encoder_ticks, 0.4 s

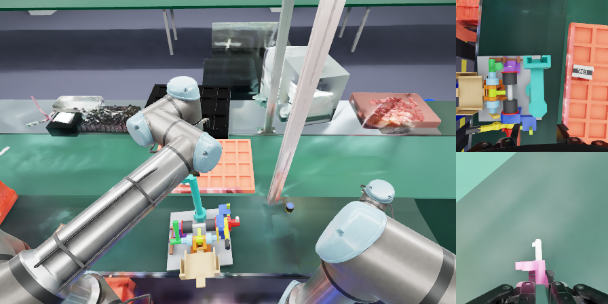R joints 52 -87 135 -148 -94 -175, 413 -480 48, 10 -16 -98, -68 -73 6, 15. L joints 54 -94 91 -87 -90 47, 450 143 341, 1 -1 -100, 99 13 1, 48. Camera -59 10 974, 68 4 -73, 5 -100 0
2643,1062,3579,363,978,52,15,2667,973,3086,1054,1020,2583,48

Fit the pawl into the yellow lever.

2670,1027,3591,400,990,-35,0,2667,973,3086,1054,1020,2583,47
